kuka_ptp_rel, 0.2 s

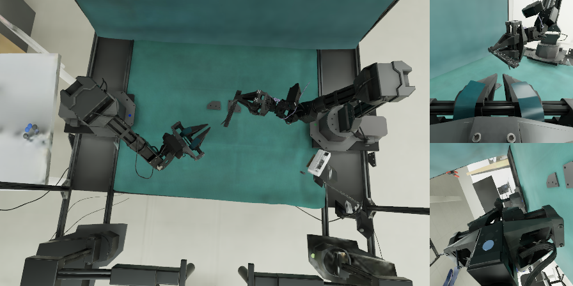R joints 3 2 59 23 -60 77, 49 -56 166, 29 95 -10, 1 -11 -99, 7. L joints -40 19 35 -82 -85 38, -75 57 168, 65 -76 -1, -76 -65 -4, 9. Camera -313 13 1048, 21 1 -98, 6 -100 0

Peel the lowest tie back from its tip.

R: PTP_REL {A1 -0.21, A2 1.61, A3 -0.72, A4 0.12, A5 -3.23, A6 1.37}
R: GRIP(0.0)
L: PTP_REL {A1 0.54, A2 0.75, A3 -0.59, A4 0.17, A5 -0.29, A6 -0.08}
L: GRIP(8.5)
